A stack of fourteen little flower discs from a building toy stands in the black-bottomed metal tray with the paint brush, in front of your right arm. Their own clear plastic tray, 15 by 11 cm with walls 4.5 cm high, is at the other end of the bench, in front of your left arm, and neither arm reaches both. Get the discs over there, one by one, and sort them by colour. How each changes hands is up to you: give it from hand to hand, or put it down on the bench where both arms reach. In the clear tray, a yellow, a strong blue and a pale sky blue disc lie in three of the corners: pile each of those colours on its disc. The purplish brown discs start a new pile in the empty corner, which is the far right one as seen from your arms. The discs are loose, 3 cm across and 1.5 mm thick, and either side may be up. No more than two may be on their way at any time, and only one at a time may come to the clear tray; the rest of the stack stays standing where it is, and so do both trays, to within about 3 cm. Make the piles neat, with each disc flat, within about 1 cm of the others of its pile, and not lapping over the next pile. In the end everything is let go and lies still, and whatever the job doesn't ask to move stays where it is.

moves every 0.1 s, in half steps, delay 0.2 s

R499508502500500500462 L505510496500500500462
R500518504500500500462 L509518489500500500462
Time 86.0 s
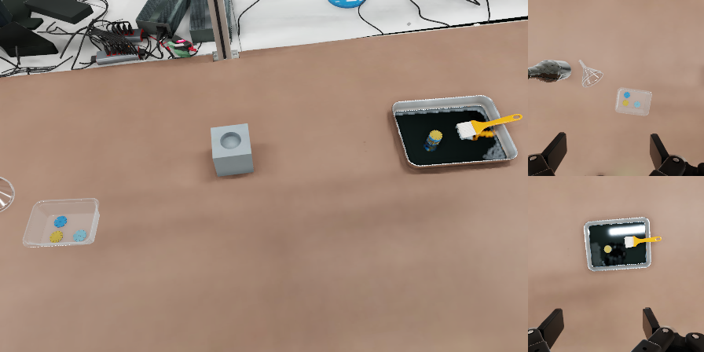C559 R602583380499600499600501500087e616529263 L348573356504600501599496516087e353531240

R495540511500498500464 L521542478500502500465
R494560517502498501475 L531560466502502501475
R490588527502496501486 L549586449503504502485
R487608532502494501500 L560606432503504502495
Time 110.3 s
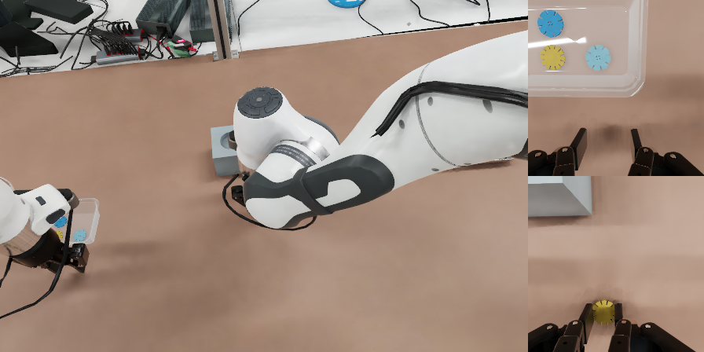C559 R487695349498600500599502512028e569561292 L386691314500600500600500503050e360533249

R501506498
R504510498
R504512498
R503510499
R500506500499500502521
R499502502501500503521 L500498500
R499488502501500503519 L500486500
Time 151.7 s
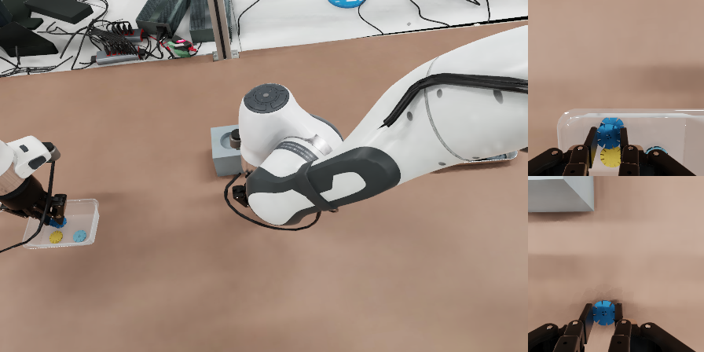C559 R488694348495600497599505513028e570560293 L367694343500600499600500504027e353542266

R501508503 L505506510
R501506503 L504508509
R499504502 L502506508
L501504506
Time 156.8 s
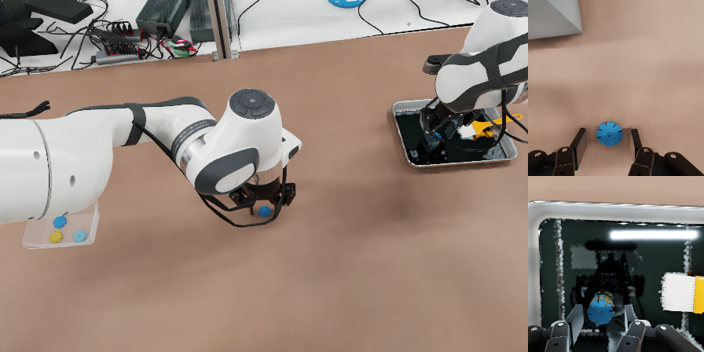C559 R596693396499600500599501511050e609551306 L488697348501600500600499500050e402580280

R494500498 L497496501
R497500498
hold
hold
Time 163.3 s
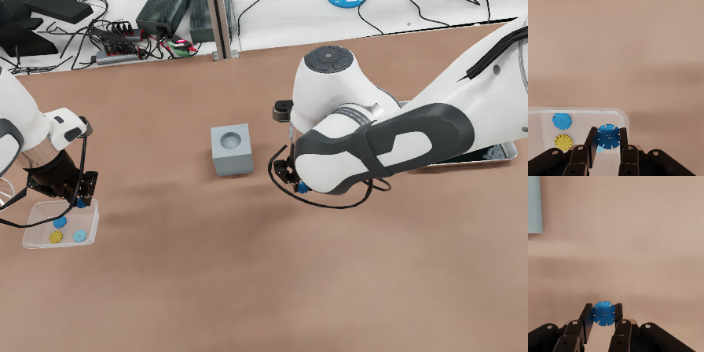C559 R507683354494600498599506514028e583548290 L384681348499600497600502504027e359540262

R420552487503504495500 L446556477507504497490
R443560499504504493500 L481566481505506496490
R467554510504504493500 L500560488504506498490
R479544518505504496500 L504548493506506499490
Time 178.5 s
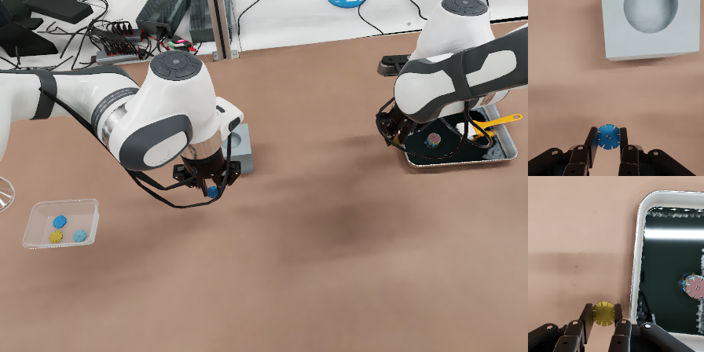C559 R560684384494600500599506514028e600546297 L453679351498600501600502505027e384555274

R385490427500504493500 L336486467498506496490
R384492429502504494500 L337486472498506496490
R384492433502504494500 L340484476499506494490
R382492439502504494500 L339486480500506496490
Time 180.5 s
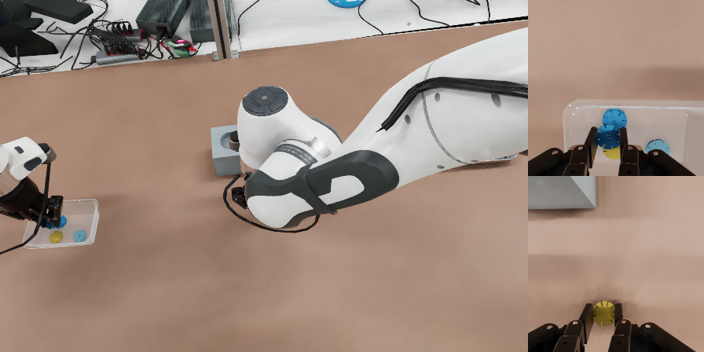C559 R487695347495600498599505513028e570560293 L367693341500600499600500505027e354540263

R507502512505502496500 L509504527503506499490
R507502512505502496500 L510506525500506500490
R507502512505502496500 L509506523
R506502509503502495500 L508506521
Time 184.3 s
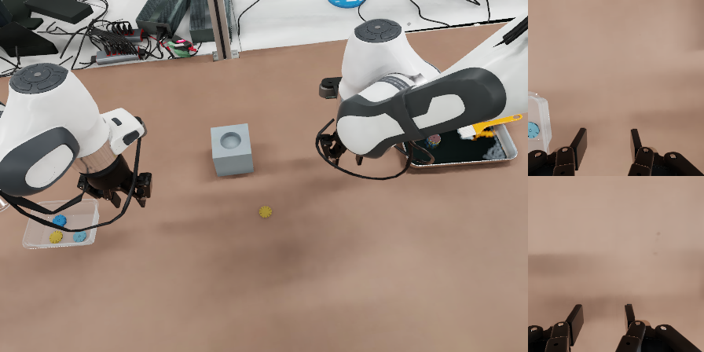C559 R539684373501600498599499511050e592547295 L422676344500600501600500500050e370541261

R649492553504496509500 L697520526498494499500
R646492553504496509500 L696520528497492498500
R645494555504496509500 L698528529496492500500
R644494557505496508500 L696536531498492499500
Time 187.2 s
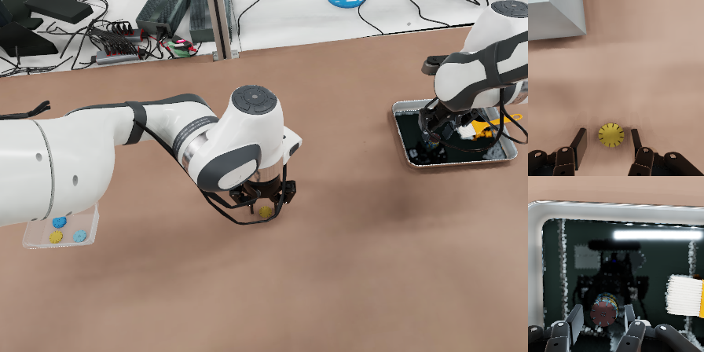C559 R595694396497600499599503512050e609552307 L488696349500600499600500503050e403580280

R500500500500500500491 L502512497502500501490
L502514497500500500490
L503512499500500500492
L502508501
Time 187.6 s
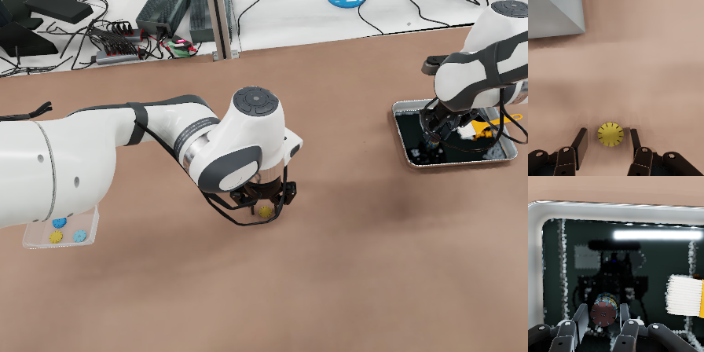C559 R595694396497600499599503512039e609552307 L488697348499600499600501503040e403581280

L502506504
L502504504
L505504503
L503504502
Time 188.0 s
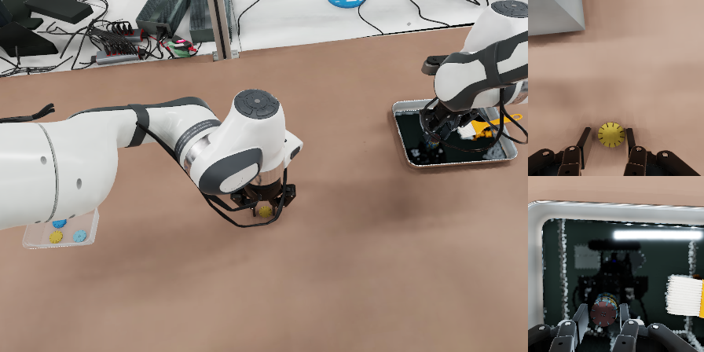C559 R595694396497600499599503512039e609552307 L487698348499600499600501503040e403581280

L503502502
L503502502
hold
hold
hold
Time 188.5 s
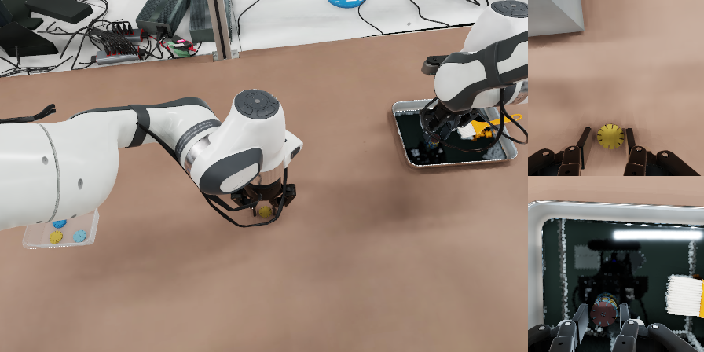C559 R595694396497600499599503512039e609552307 L488698348499600499600501503040e404581280

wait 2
R500500500500500500489 L500500500501500498484
R500500500500500500489 L500500500500500500484
R500500500500500500491 L498500499500500500486
L498500496
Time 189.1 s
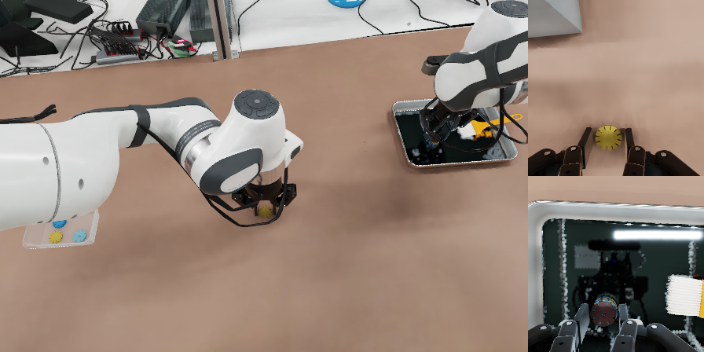C559 R595694396497600499599503512028e609552307 L488698348500600500600500503028e404582280

L498502496
L498500496
L498500496
L498500496
L498500496
L498500496
L498500496
L498500496
L498500496
L498500496
L498500496
R500490500 L498490496500500500481
R500480500 L498478496
R492456497 L495450497
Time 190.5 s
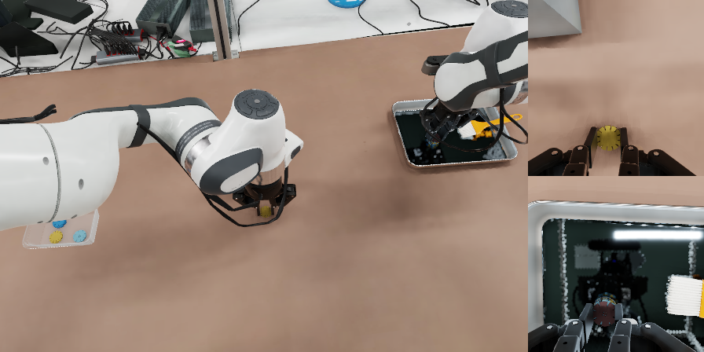C559 R595694396497600499599503512028e609551306 L488698348500600500600500503028e403581280

R487432494 L491420499
R450428475 L457394496
R417434452 L421378490
R384454429 L371396479
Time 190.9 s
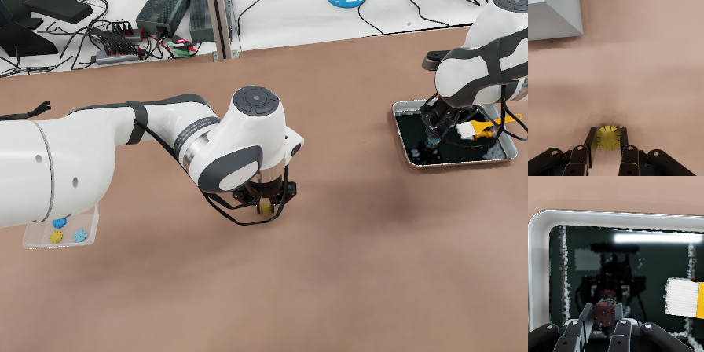C559 R593689397496600501599503513028e609549304 L488692349501600502600499502028e401576279

R367474415495502497500 L336420471494500501490
R364486408495504497500 L317450464493502500490
R369490412496504495500 L313470459495504497490
R375490420496504495500 L315480455496504495490
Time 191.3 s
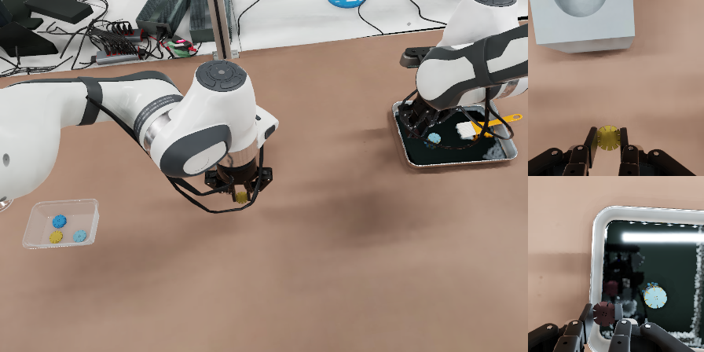C559 R573684389495600500599505514028e604546299 L469681349498600502600502504028e391562275

R379490425499504494500 L319482456496504495490
R379490430500504493500 L324478456498504496490
R380490431502504494500 L328476461499504494490
R378490431502504494500 L333474464500504496490
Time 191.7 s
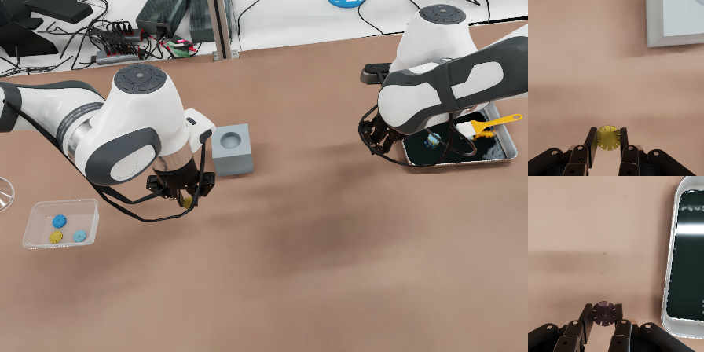C559 R553684379494600499599506514028e598545296 L444681346498600500600502504028e380550270

R377490436502504494500 L332476469502504494490
R376490442503502492500 L333476472502504494490
R374494445503502492500 L334476474503504495490
R371498446502504494500 L334476477503504495490
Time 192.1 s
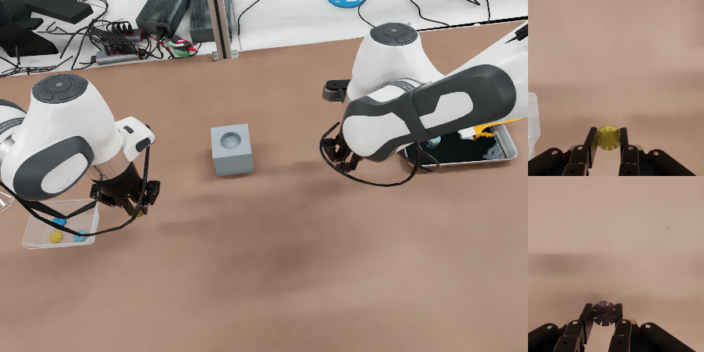C559 R532683368494600498599506513028e592546293 L417681341498600499600502505028e369542263

R370504448500504493500 L336476478503504495490
R371510449499504490500 L337478481502506497490
R370516450499504490500 L337480484502506497490
R384528459499504490500 L372508489503506495490
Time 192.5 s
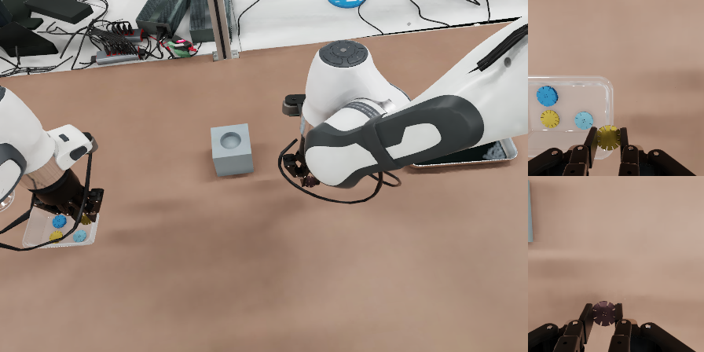C559 R511682358493600499599507514028e584547290 L390681337498600498600502505028e361536256

R398542466501504491500 L406536495503504495490
R429554481501504491500 L454556501503504495490
R453560491501504491500 L487568509502504497490
R475554503501502491500 L505562518502506497490
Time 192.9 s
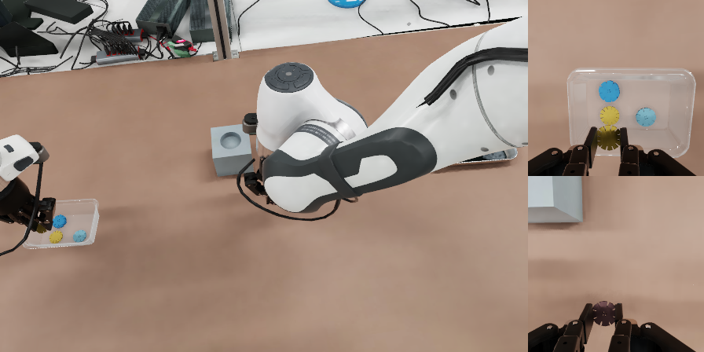C559 R493685349493600499599507514028e576553290 L368683334498600499600502505028e357535252

R488546511503502492500 L509552523501506498490
R494532513504502493500 L507536526501506498490
R497522512504504493500 L503522528
R497512512506504494500 L503508533
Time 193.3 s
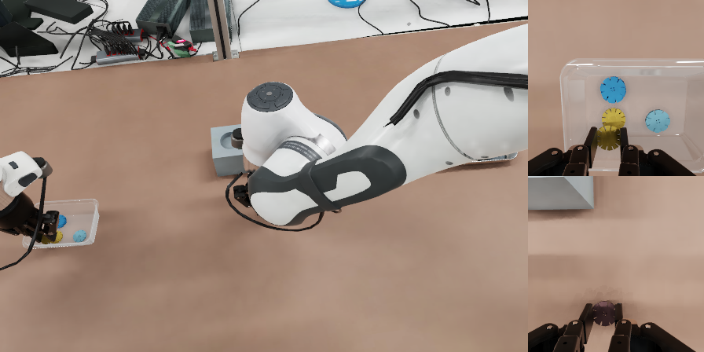C559 R488693347494600497599506514028e571558293 L367692331500600499600500504028e356537258

R497506512506504494500 L503502533
R500502512506502494500 L503498533
R500502512506502494500 L503498533
R501502510506502494500 L503498533
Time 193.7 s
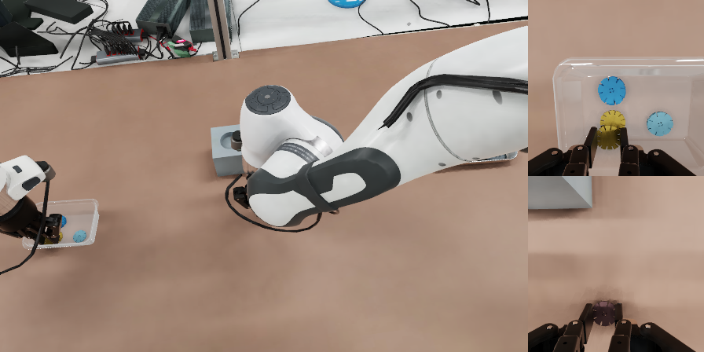C559 R488695347495600497599506513028e570560293 L368694331500600498600500504028e356539260

R501504510506502494500 L502498530
R500504507505502496500 L503500525
R501504503 L501502517
L500502507
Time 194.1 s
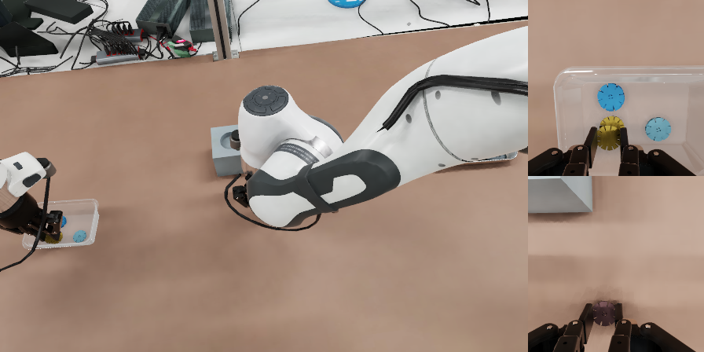C559 R488695348496600499599504513028e570560293 L368694334500600500600500503028e356539261

hold
hold
L500498496
L500496496
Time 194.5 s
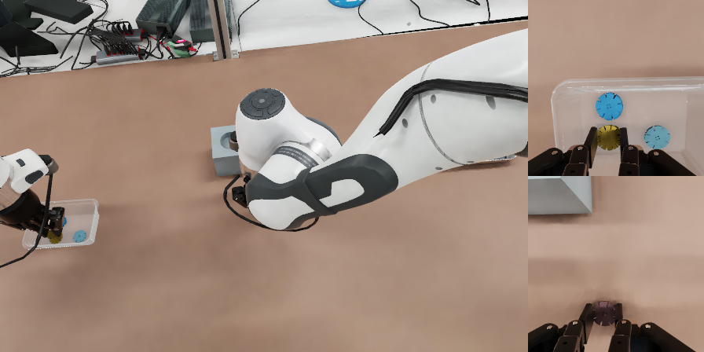C559 R488695348497600500599503512028e569561293 L368695336500600500600500502028e356540262

L500496496
L498496496
L498496496
L498496496
L499496497
L499496497
L499496497
L501496498
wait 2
R501504498 L502504494
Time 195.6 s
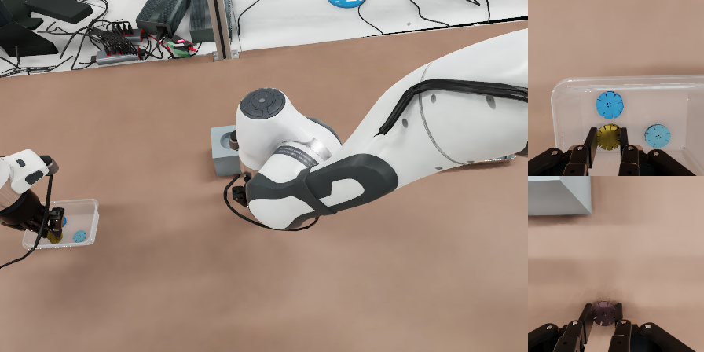C559 R488695349497600500599503512028e569561293 L368694335500600499600500502028e356540262

R501508498 L502510489
R501510498 L502510489
R500510500 L502512489
R500508500498500499521 L502510494502498501514
R499506502500500500521 L502508497503498499506
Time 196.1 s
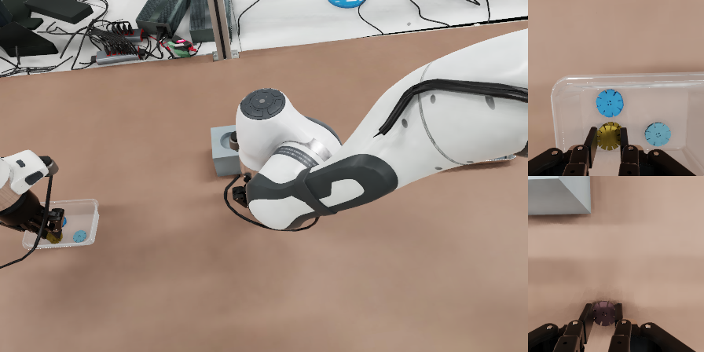C559 R488696348497600500599503512028e569561293 L368695335500600499600500502028e356540262

R499494502500500500519 L502496497503498499507
R499484502500500500509 L501484498
R510460506 L501454498
R521438511 L501428498
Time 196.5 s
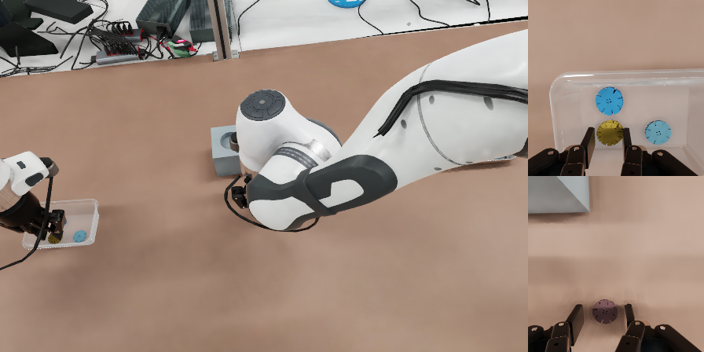C559 R488696348497600500599503512049e570560293 L368695334500600499600500502034e356539261

R559424523 L530406498
R593420533 L560394498
R630438542 L610420502
R655456544 L648452507
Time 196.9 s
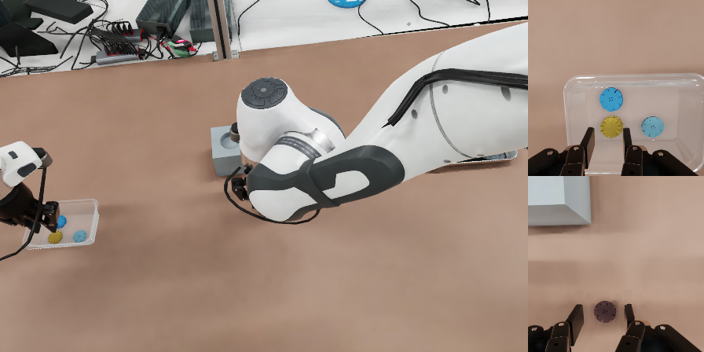C559 R491689353497600501599503511049e573557293 L370684336499600500600501502034e357536255

R663474542 L671482512498498499516
R662484540 L679502517497496498516
R654488537 L678512526497496498514
R648490540498498506500 L674516533
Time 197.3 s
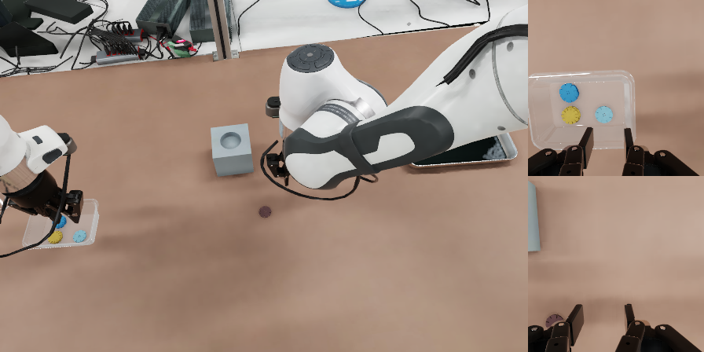C559 R510684362499600501599501511049e582551293 L389676336500600501600500500041e361534250

R644490542500498507500 L673520537
R643490544500498507500 L675520538497494501500
R642490545501498506500 L678520538497494501500
R639490546501498506500 L679520539497494501500
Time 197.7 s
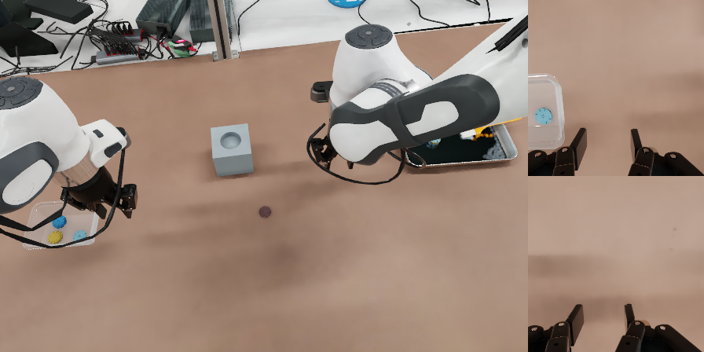C559 R534684371500600499599500511049e590547294 L415675337500600501600500500050e367537256

R638490548503498507500 L681522540
R635490548502498508500 L683522541
R637492549502498508500 L683524541
R636492551503498507500 L683526541
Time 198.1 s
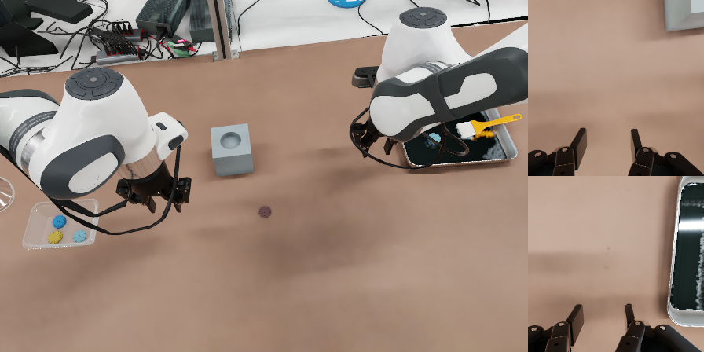C559 R556684380500600499599500511049e598545296 L441675340500600501600500501050e376544263

R635492553503498507500 L682536542
R632492553503498507500 L681548544
R615504550503496507500 L656574542
R599518549501496506500 L631596541
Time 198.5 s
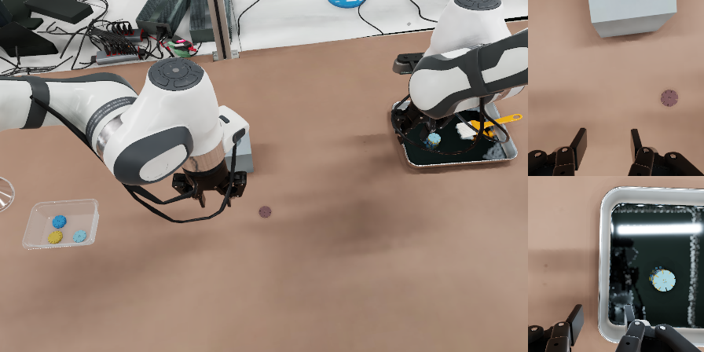C559 R581684389499600499599501511049e605545299 L470675343500600501600500500050e389556271

R562540537501498506500 L587608539
R532558528501498506500 L554608534
R506560520501498506500 L528590530
R495552518503498507500 L516570527
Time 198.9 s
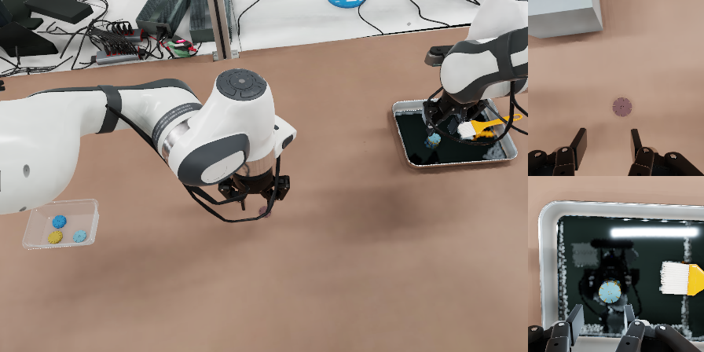C559 R595686393499600498599501511049e610547301 L485685344500600500600500500050e399569276

R493536519504498505500 L511548524
R494524517504498505500 L510534521
R492512516504498505500 L510524518
R493506515506498506500 L509522515
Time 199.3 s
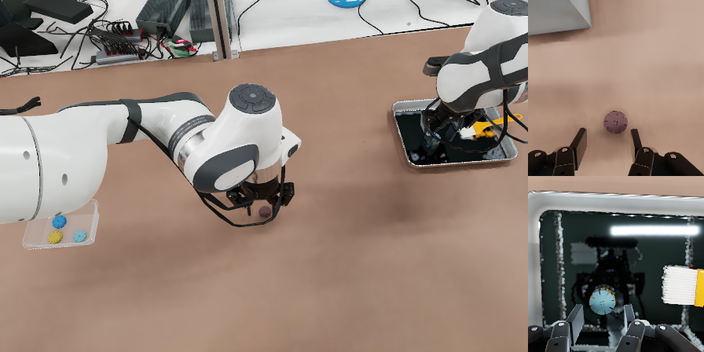C559 R596693393499600497599501512049e610550305 L486694346499600499600501501050e402577279

R493502515506498506500 L509520513
R493502515504498505500 L507520512
R492502512504500505500 L506520513
R492502512504500505500 L504522512
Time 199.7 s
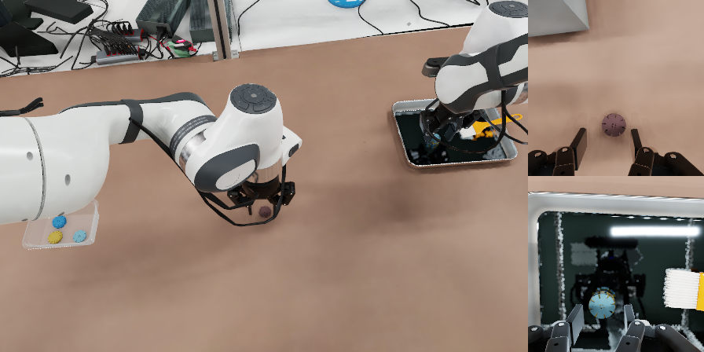C559 R596694394499600498599501512049e609551306 L487694347499600499600501501050e402578279

R494504510 L505520510
R496504507 L506516509
R498504503 L506508506
L507500504
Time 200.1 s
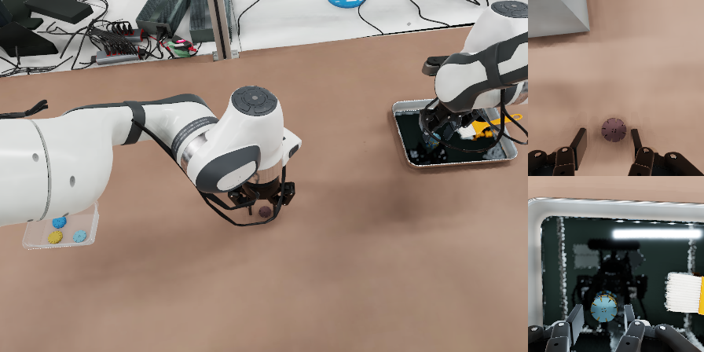C559 R595694395497600499599503512049e609551306 L487696348499600499600501503050e403579279

L503496502
L500496500
hold
hold
